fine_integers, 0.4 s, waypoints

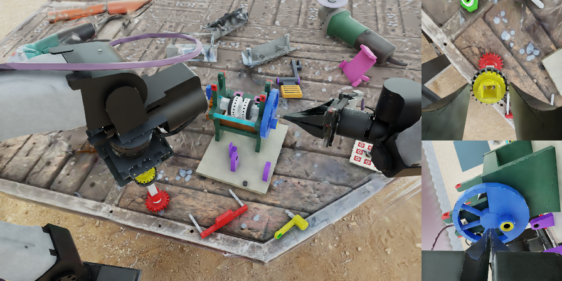R 350 -65 103, 38 92 -11, -37 4 -93, 0. L 181 198 128, 39 37 -84, 69 -72 0, 46. Camera -82 1 558, 61 15 -78, 15 -99 -8
34985,-6502,10295,-15650,6160,-214,0,18051,19791,12821,-26335,-10551,-7663,4650

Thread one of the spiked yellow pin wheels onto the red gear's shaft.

34979,-6497,10286,-15656,6175,-200,0,17985,19813,12521,-26314,-10552,-7621,139
